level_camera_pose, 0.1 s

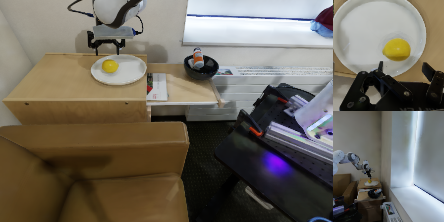R -241 366 697, -21 96 20, -91 -12 -40, 80. Camera 503, 4 71 70, 100 -6 0
R440592424479596520409488460080

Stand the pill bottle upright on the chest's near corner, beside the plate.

R455585424483598509408488462067
